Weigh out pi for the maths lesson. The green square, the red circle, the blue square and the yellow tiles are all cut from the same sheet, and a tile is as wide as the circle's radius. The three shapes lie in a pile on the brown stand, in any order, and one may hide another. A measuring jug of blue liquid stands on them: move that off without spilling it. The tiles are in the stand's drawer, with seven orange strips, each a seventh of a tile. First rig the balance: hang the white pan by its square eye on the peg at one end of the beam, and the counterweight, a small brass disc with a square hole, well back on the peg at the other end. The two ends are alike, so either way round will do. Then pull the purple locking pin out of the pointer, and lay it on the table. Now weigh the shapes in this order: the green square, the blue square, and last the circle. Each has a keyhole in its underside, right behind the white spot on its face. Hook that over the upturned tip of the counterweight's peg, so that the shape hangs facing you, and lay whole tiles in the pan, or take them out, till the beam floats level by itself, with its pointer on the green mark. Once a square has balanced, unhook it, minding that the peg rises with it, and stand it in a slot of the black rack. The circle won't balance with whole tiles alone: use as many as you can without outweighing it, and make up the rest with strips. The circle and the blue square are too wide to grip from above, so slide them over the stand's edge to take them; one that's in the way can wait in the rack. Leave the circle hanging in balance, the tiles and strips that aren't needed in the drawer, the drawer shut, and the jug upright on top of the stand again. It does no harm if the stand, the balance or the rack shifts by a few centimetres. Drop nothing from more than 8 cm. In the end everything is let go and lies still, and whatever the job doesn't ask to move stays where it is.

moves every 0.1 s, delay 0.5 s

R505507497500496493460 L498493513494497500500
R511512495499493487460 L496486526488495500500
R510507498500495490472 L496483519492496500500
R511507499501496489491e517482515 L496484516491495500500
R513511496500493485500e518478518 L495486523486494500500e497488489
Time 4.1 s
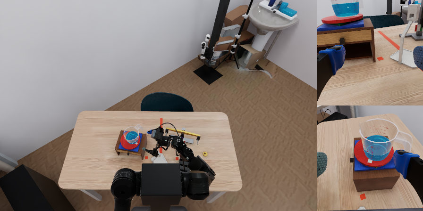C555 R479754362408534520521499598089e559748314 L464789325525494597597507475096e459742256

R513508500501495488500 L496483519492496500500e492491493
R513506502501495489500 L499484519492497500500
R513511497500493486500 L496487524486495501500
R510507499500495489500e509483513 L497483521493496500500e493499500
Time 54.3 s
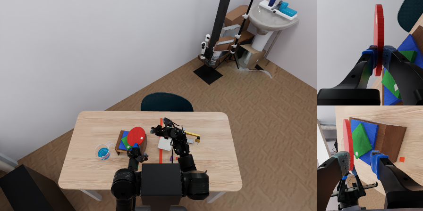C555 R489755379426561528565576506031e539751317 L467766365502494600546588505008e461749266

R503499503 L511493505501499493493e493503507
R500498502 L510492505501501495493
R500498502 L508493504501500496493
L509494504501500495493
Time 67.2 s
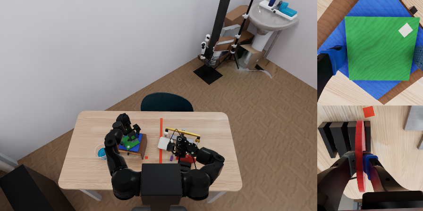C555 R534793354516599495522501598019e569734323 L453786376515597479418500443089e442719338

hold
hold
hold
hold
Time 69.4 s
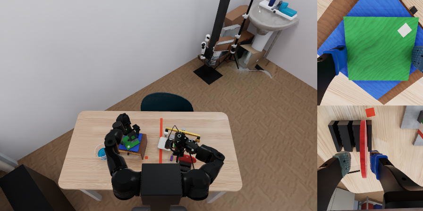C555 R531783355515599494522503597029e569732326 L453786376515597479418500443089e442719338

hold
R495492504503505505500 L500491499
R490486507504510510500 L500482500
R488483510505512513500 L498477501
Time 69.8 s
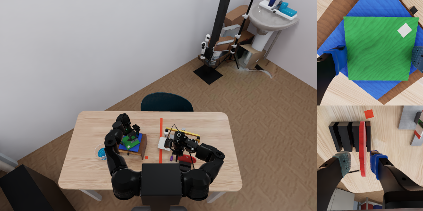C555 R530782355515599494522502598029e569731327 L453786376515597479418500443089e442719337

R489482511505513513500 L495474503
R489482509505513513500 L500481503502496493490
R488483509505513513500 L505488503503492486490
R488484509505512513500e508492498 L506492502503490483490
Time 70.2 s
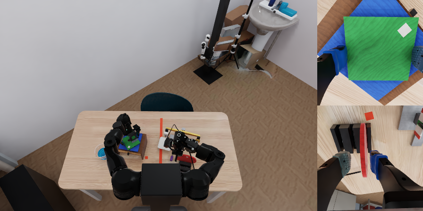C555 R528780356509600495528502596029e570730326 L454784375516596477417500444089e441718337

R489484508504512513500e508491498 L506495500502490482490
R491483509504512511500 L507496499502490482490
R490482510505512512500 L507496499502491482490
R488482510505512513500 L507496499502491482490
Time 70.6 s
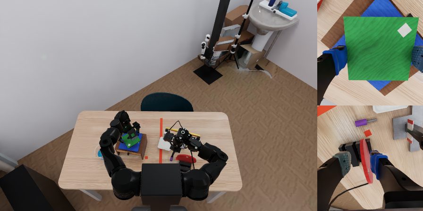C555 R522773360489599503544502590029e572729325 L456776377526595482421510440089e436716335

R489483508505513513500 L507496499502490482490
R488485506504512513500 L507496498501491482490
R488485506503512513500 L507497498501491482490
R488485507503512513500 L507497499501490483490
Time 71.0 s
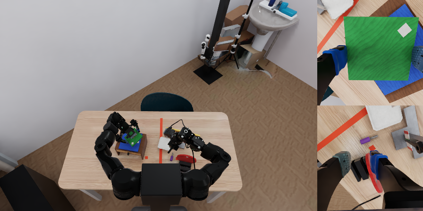C555 R516765364470595513560508580029e575727324 L461773378554584492437534431089e432719331

R488484507504512513500 L507498498501490483490e492506488
R488485506504512513500 L508498497502491482490e493506488
R487485506504511513500 L506499496501491483490
R492492503501506508500 L511499495497490484490
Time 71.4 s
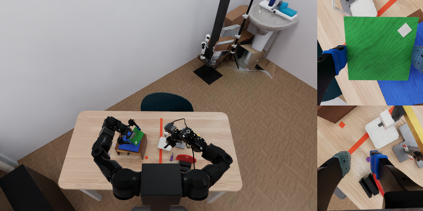C555 R511758367456586525571516569029e575728322 L465771378574567503457551425089e429723326

R496499499e495509498 L517498494493489486490
R499501499e495509498 L521498492490490486490
R498502498 L522499491490490486490
R498502498 L523500490489489486490
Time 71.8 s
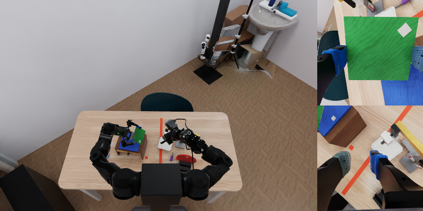C555 R507752370448577537578524558029e575730321 L469769379586548515479561424089e428726322

R499502499 L525500489489489485490e498510485
L526501488489490485490e499508486
L525502488489491487490
L524500489489490487490
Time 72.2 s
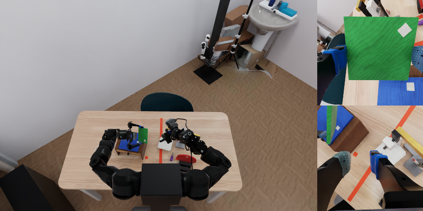C555 R506751371447576538578527557029e574732320 L477767378591531527507554416089e428731316

L526499489489489485490
L524499489490490486490
L521500490491492488490e505509490
L517499493493494490490e504506494
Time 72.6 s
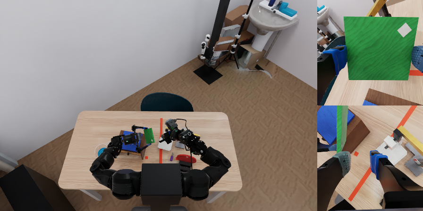C555 R506752370446576537578527557029e574732320 L486767375591519537528540413089e428736311

L511501494496498495490
L509500495497498496490
Re497505499 L508500496497497496490
Re497505499 L510499496497497495490
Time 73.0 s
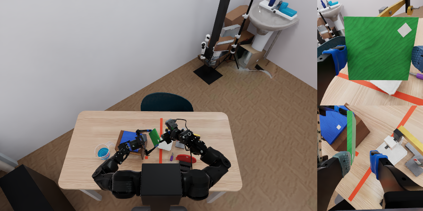C555 R506752370446576537578527557029e574733320 L494766373586507550547522415089e430740306

L509499497497497495490
L508498497497497495490
L508498497497496495490
L506498497498497496490
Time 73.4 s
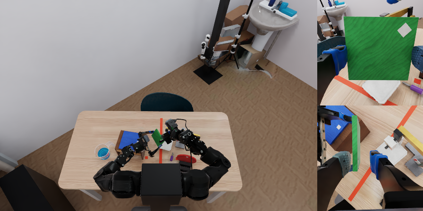C555 R506752370447576537578526557029e574733320 L498766372584504554553514416089e432742304

L504499497
hold
hold
hold
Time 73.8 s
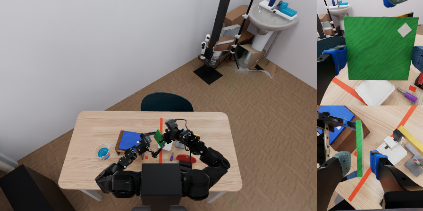C555 R506752370446576537578527557029e573734320 L501766371582502557557508418089e433743303

R497507502501500499500
R494513504
R494511503
R494510502
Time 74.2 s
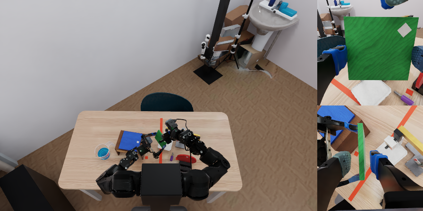C555 R506752370446576537578527557029e573734320 L502766371581501558558507419089e434744302

R494508504
R494509503
R496505502
R496505501
R496506502
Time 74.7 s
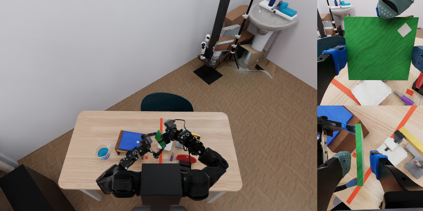C555 R504755372447576538578525557029e571735320 L502766371581501558558507419089e434744302

R495507502
R495507503
R496505502
R498503501
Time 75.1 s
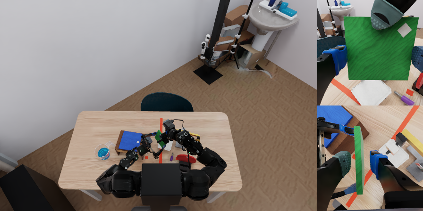C555 R503757373447576538578526557029e570736321 L502766371581501558558507419089e434744302

hold
R500501500500499500471
R500501500500499500471
R500501500500500500484
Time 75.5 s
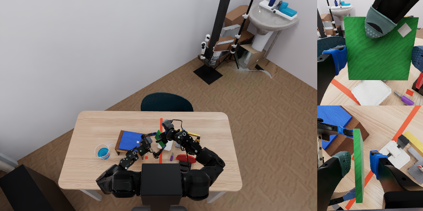C555 R501759374447576538578526557029e568737321 L502766371581501558558507419089e434744302

R501501501500501499493
R501500501500500499493
R501500501500500499493
hold
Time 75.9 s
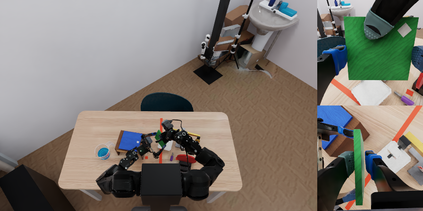C555 R501759373446576537577526558008e568737321 L502766371581501558558507419089e434744302

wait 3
L500499500500500500514
L500499500500500500508
L500499500500500500506
R498498499 L499503501
R498498499 L499502501
hold
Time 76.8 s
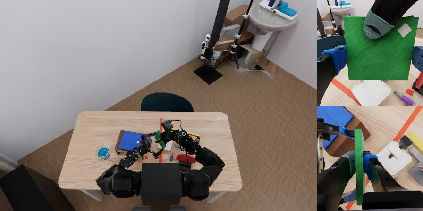C555 R501760374447576537577525558008e568737321 L502765371581500558558506419092e434744302

hold
hold
L489501493
L479501486
L471503481
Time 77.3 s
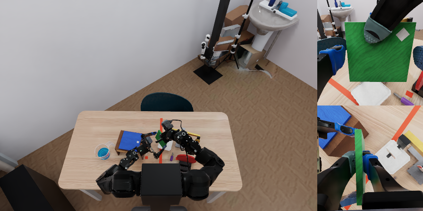C555 R501760374448577537578525558008e568737321 L502765371581500558558506419095e434744301

L471504479
L469509480496495503460
L468514480492489504460
L477513482492491503460
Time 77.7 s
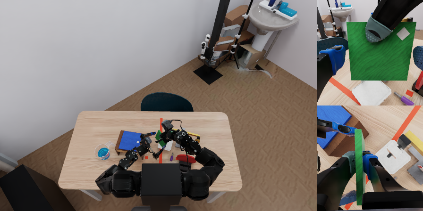C555 R501760374447576537578525558008e568737321 L499764369581499559559507419095e432743300

R507503497499496494493 L478514480492491504470
R513505495498492488493 L472514481492488504483
R512503497500493490493 L478513482492491503494
R514503499500493489493 L477516483492490504500
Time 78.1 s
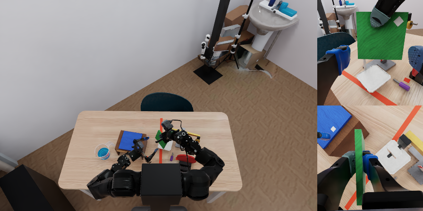C555 R501760374447576537578525558008e568737322 L487766362576502565565505424062e425737293

R517507496499490486493 L472516485492487504500
R513504498500493490493 L479514486493491503500
R515504499500493489493 L481516489492491503500
R518506496499490485493 L475518493491487504500
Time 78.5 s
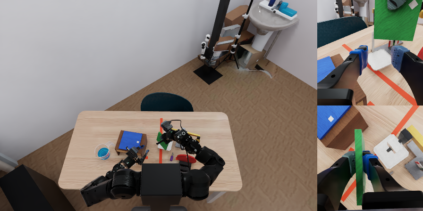C555 R503761372452582532575520563008e569735323 L478771356566512574575501434033e421732286

R520508496498489483493 L472524496489485504500
R520507496498488483493 L473525498488486504500
R526511495498489483493 L474525502489486505500
R531514494499490484493 L477524503490486504500e507509493
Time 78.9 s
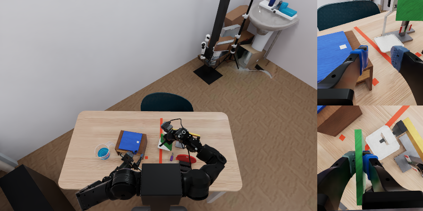C555 R509764369464590524567508574008e570732325 L467777352550523583586498449033e419727281

R526513495499494489493 L485517502493490502500e507509493
R527514494498494490493 L485517502494490502500
R531517493497492487493 L482520503492489503500
R529516494497494488493 L484517504493490503500
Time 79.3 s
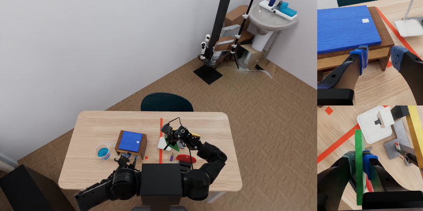C555 R517768367481597517554496584008e571729326 L457786352531539587594498467033e420728279

R529517493497493488493 L494506505498495501500
R533519492497491487493 L499501504
R529517492497494489493
R526516492497495490493
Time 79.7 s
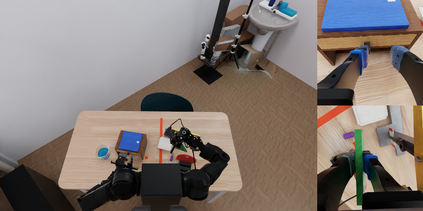C555 R526772365493599515545490589008e574728324 L450793352518549585598498480033e421730278

R523514493498494491493
R522514493497495491493
R518512494497496493493
R513509495498497495493
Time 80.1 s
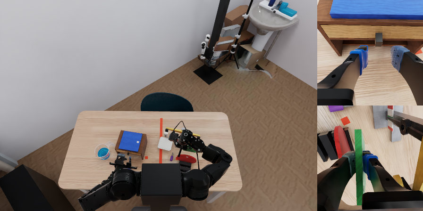C555 R537778363508599512533486593008e576727322 L448795353514551585599499484033e422731278

R510506500499498497493e499506496
R508504504e498506498
R506503505500500498493
R505503505
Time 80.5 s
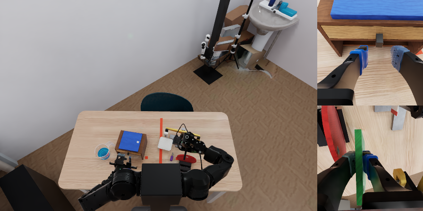C555 R544783361518598511524484596008e577727320 L448795354514550585599499484033e422731278

R504503506499498498493
R505503506
R503502505
R502500504
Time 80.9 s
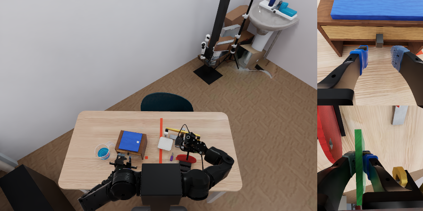C555 R548784363521597511522484596008e577728320 L448795354514550585599499484033e422731278

R500499502
hold
hold
hold
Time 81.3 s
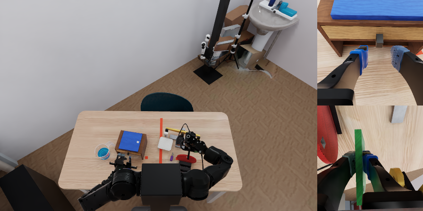C555 R549785364522597510521485597008e577728321 L448795354514550585599499484033e422731278

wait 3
R501500501 L504505509
R501499502 L508511519500501500500
R502499503499501501493 L507506516
R501499503 L504499509
R501499504 L502499502500501500468
R500499505 L501500500500501500468
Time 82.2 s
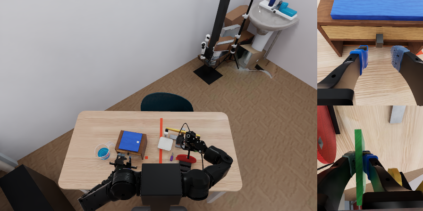C555 R549785364522597510521485597008e576728321 L449796355514551585599499485033e423733279

R500499505 L501500500500501500482
R500499504 L501500500500501500491
R500500504 L501500500500501500491
R501500504 L501500500500501500491
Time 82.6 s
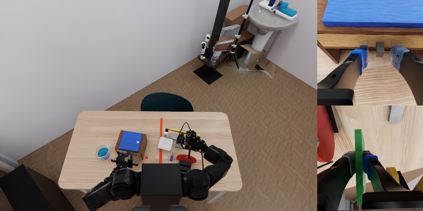C555 R550785365523597509521486597008e576728321 L450797359514551585599499484019e425735281

R501499504 L499499494
R500499504 L496498487
R500500503 L493499474
R499500503 L492500465
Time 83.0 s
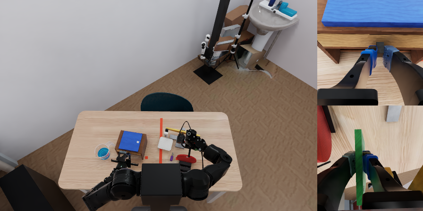C555 R550785367522597509521486597008e576728322 L450797359514551585599499484010e425735281

L494499474
R500499502 L493500473
L492500469
R500500502 L493500473
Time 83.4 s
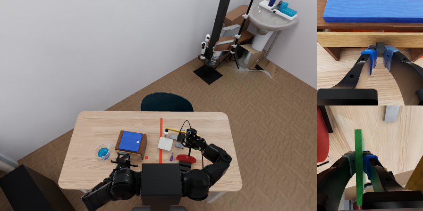C555 R551785368522597509521486597008e575728323 L449797354515551585599499483010e424733279

L494500477
R500500501 L494499478
R500499502 L494500479
L495500482
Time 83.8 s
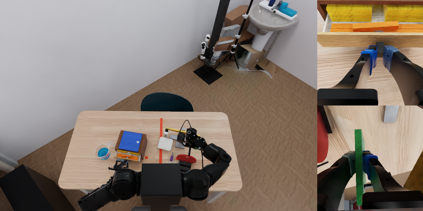C555 R551785369522597509521486597008e575728323 L447797343515550585599499483010e422729275

L496499486
L497499491
R500500501 L497499493
L497499492
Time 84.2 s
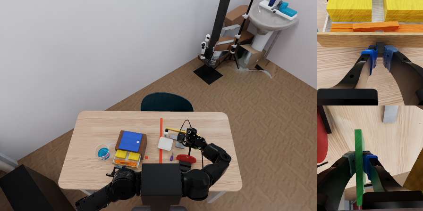C555 R551785369522597509521486597008e575728323 L446797335515551585599499483010e421726272

R501500501 L497499491e502498493
L497500491
R501500501 L497500492
R501500502 L498499495501499500521
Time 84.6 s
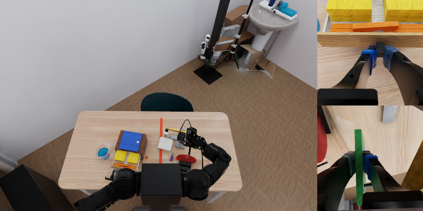C555 R551785369522597509521486597008e575728323 L445797332515551585599499483010e421724270

R500500502 L499499498501499500521
R501500502 L499500498500499501516
R501499502 L498500498
R501499502 L498500498
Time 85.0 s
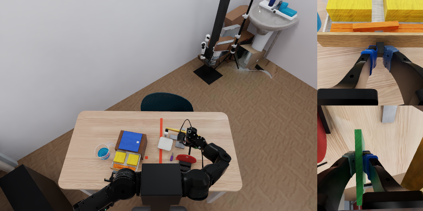C555 R551785370522597509521486597008e575728323 L444797329515551585598499483010e421724269

R501499502
hold
hold
hold
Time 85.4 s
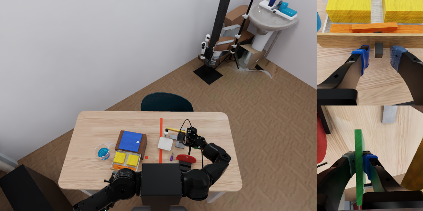C555 R551785370521597509521487597008e574728324 L444797329515550585599499483030e422723269

hold
hold
hold
R500502500 L499486497
